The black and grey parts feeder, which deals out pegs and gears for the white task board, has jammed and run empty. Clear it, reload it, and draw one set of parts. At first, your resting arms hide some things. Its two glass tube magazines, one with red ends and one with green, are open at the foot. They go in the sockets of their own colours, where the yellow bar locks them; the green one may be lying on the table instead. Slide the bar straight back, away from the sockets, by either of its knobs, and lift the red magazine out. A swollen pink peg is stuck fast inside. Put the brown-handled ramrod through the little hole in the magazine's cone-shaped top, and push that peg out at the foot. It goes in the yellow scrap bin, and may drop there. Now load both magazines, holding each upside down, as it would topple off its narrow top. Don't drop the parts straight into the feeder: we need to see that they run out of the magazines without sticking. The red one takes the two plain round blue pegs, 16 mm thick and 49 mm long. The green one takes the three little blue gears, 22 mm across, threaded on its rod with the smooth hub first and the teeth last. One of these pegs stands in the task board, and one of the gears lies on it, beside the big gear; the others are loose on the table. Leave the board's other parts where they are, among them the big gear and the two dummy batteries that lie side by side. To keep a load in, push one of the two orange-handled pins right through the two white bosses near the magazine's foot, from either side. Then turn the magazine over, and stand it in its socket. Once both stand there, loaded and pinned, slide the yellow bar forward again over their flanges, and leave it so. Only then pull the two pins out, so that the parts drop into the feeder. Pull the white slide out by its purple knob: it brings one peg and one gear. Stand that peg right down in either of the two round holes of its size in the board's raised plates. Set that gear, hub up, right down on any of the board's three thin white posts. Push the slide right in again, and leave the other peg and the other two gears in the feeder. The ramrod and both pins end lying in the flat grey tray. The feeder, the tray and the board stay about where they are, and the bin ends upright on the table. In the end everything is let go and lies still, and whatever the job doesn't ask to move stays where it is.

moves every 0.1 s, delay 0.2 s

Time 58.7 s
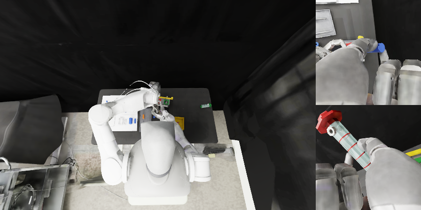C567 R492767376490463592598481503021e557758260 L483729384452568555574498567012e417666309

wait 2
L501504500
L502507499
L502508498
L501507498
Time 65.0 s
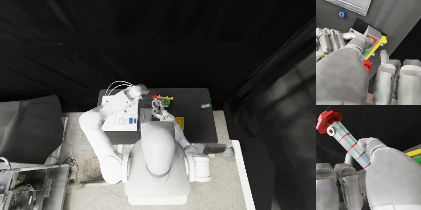C567 R492767376490463592598481503021e557758260 L466748379492600504539499592027e400679302

hold
hold
hold
hold
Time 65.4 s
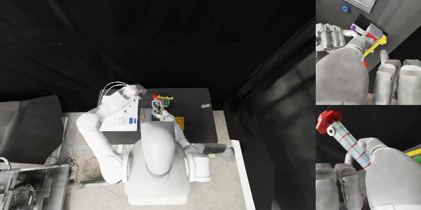C567 R492767376490463592598481503021e557758260 L463748379500600500533500594027e397681300

L499504500499499498500e498503499
L497517498497496491500e494512496
L492533495495492483500e488524490
L482546492494488478500e484532484
L470555490494483476500e482536478
L457559488495478477500e481537472
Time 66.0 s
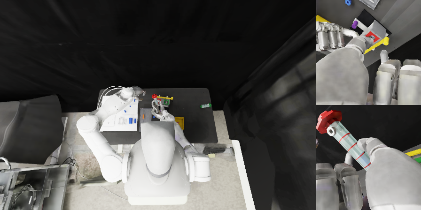C567 R492767376490463592598481503021e557758260 L461758378519598496525499597027e394688297

L443560484497475480500e481534467
L432558480499475484500e482528465
L427552476500475489500e484522466
L432542474501478494500e487515469
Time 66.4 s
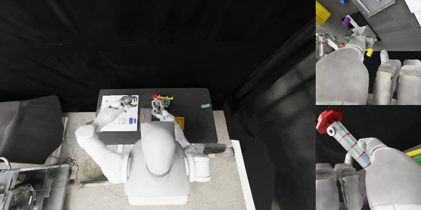C567 R492767376490463592598481503021e557758260 L441781374550586504492501600027e386702285

L444531477502483498500e490509476
L465518484501490500500e495504486
L487506493500497500500e498501495
L498501499
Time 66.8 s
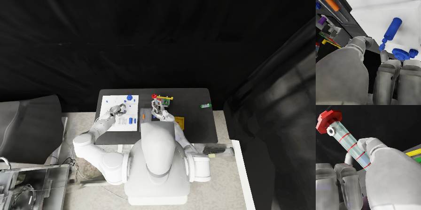C567 R492767376490463592598481503021e557758260 L415797365554582521464500593027e381708274

hold
hold
hold
L501505500
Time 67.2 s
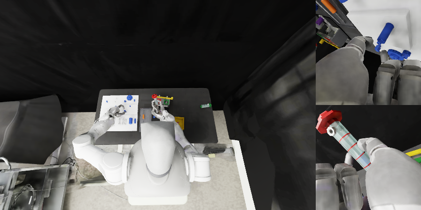C567 R492767376490463592598481503021e557758260 L413798364553582522462500593027e381708273

L501509500
L502509500
L502508500
L502508500
L501506500
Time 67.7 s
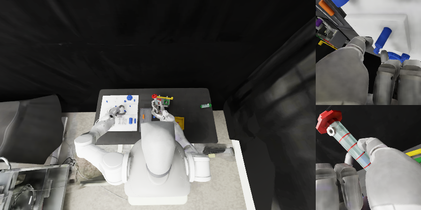C567 R492767376490463592598481503021e557758260 L414801364553582522462500593027e382710274

L501505500
L500505500
L500503500
hold
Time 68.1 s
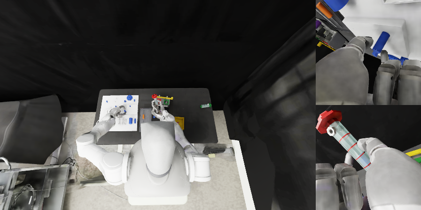C567 R492767376490463592598481503021e557758260 L414803364553582522462500593027e383712275

L500500500500500500471
L500500500500500500471
L500500500500500500490
L500500500500500500490
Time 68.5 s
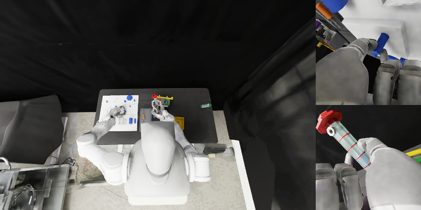C567 R492767376490463592598481503021e557758260 L414804364553582522462500593013e383712275

L500500500500500500490
L500494500
L500488500
L499486500
L500488500
L499494500
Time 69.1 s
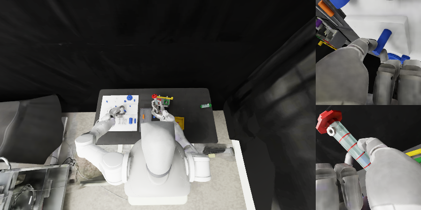C567 R492767376490463592598481503021e557758260 L414801364554582521462500593013e382710274

L499498501
hold
hold
L508493509500499498490e501499504
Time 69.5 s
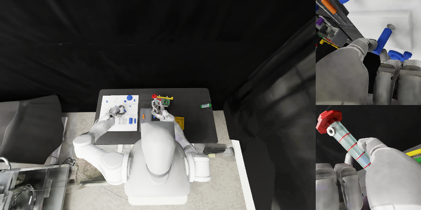C567 R492767376490463592598481503021e557758260 L414798364554582521462500593013e381708274

L534473530499497494490e506497515
L567445551497497488490e513493528
L593420557495501485490e518486538
L609402545493506487490e523478542
L612395524493511491490e524471540
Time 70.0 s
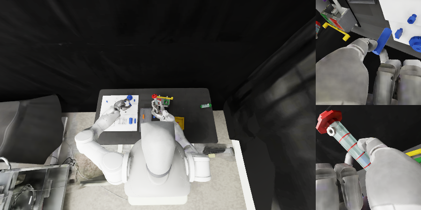C567 R492767376490463592598481503021e557758260 L434782379563575520460509591013e385706282

L600403502493514496490e524468535
L576424488495513500490e520471525
L545453488498509501490e513480514
L516482495500504501490e505492505
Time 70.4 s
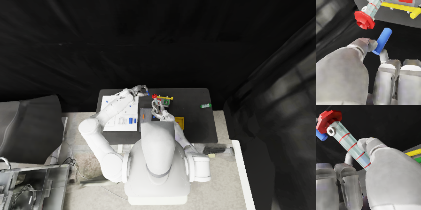C567 R492767376490463592598481503021e557758260 L478742385572569501476524594013e394695296

L502497499
hold
hold
hold
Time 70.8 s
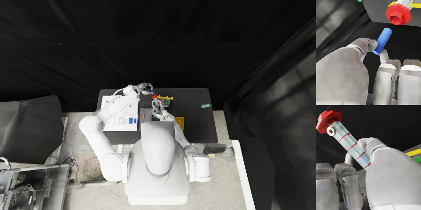C567 R492767376490463592598481503021e557758260 L485734383571570496482524595013e397691300

L501506499
L502512498499500500490
L502514497
L502512498
L502509498
L502508498
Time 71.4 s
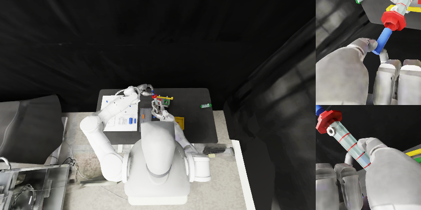C567 R492767376490463592598481503021e557758260 L486738382571570496481525595013e397692300

L502509498e502496502
L502509498e502496503
L501503500
L502504499
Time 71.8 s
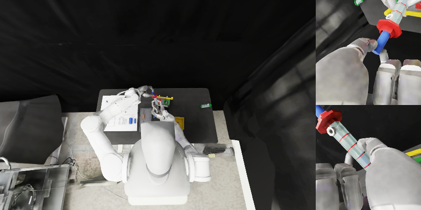C567 R492767375490463592598481503021e557758260 L486742382571570495481525595013e398693300

L502506498
L501505499
L501502500
hold
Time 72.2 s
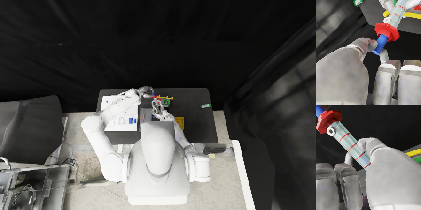C567 R492767375490463592598481503021e557758260 L487744381571570496481525595013e398693300

L500501500499501500520
L500500500499501500520
L501500500500500500515
hold
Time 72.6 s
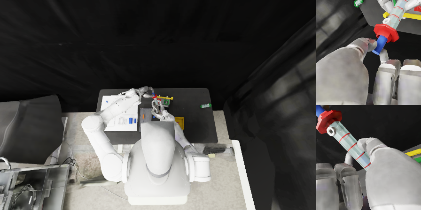C567 R492767375490463592598481503021e557758260 L487745381571570495482525595020e398693300

hold
hold
hold
L499494501
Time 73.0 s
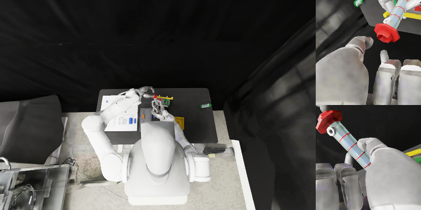C567 R492767375490463592598481503021e557758260 L487744381571570495482525595027e398693300

L497488502
L497486503
L497486503
L498490502
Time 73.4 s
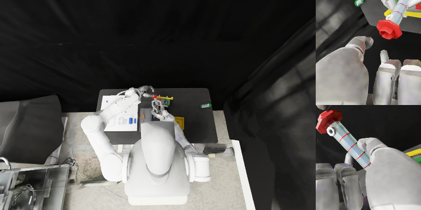C567 R492767375490463592598481503021e557758260 L486742382571570495482525595027e398692300

L499496501e500492501
Le500494501
L500498501
hold
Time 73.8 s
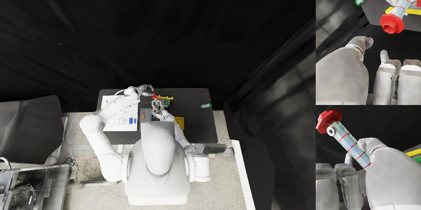C567 R492767375490463592598481503021e557758260 L486739382571570495482526595027e398689300

hold
hold
hold
L499500501502501501500e500499500
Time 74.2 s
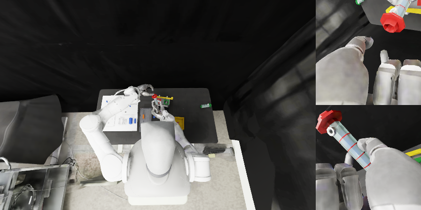C567 R492767375490463592598481503021e557758260 L486738382571570495482525595027e398689300

L495501502506503504500e498497499
L489504503511506507500e496494497
L485506502516510510500e495492496
L482508500518514513500e494490495
L480510496519517515500e493490495
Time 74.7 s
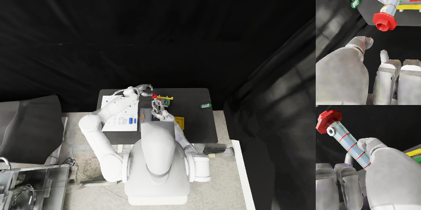C567 R492767375490463592598481503021e557758260 L483740383565576499488512598027e397687300

L478513492518520516500e492489493
L477517487516522517500e493489493
L476518484513522517500e493490493
L475519482510521517500e493491493
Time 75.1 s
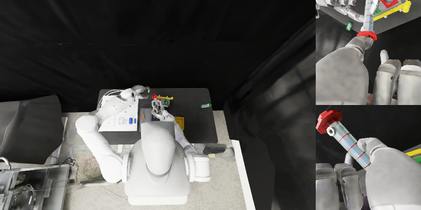C567 R492767375490463592598481503021e557758260 L474745380547588506516485598027e394683297

L477518482507518515500e494492494
L481514486505513511500e496494495
L488508492503508506500e497497497
L496503497501503502500e499499499
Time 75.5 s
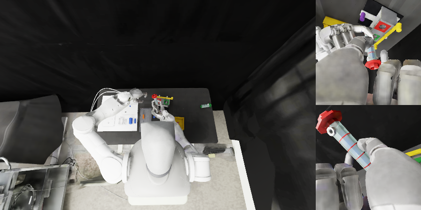C567 R492767375490463592598481503021e557758260 L464753373528596507547480586027e391680295

hold
hold
hold
hold
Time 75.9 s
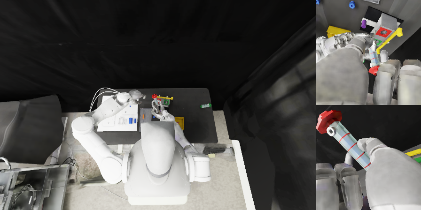C567 R492767375490463592598481503021e557758260 L462755372525597508551480584027e391679295

L501507496501503502500e502501502
L504526487502510506500e507503507
L508548474503520510500e513507513
L510564458503529513500e519511517
L508573444502536514500e523513519
L502572434500540513500e525514519
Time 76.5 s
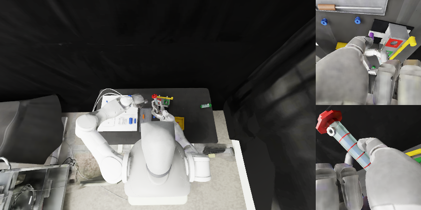C567 R492767375490463592598481503021e557758260 L464769364515599508570484569027e395681298

L494565429498541512500e525514517
L488553433496539509500e523514514
L487538446495531506500e519511510
L490522467497519504500e512507506
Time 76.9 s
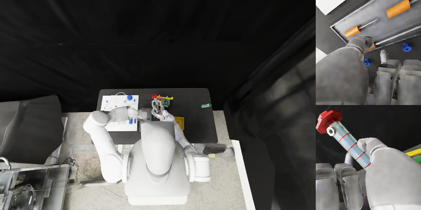C567 R492767375490463592598481503021e557758260 L463798336500600503598500518027e404687305

L496507488499507502500e504502502
L499501497
hold
hold
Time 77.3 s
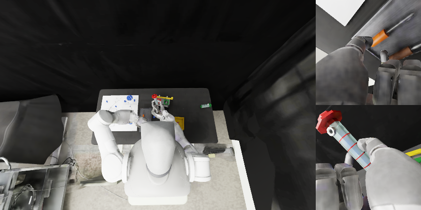C567 R492767375490463592598481503021e557758260 L460806324495600500600505494027e409689308

hold
L499505500500500500490
L499509500500499500490
L499510500500499500495
